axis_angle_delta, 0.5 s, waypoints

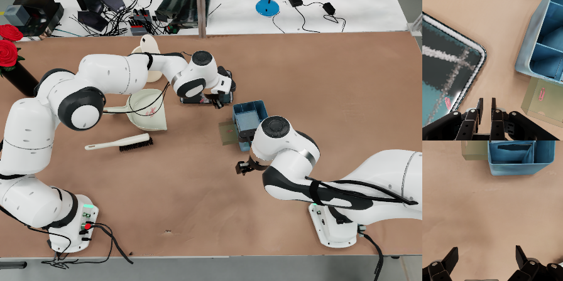R 113 -196 186, 0 -1 -100, 19 -98 1, 88. L 470 -60 79, 7 -14 -99, -87 -49 1, 17. Camera -192 -29 1141, 41 -1 -91, -2 -100 0

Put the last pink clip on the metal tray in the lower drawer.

right position: 0.0 0.0 0.0; rotation: -0.33 0.94 -0.07 0.1; gripper: 8.9
left position: 6.8 4.5 -3.1; rotation: 0.36 0.28 0.89 22.4; gripper: 1.7
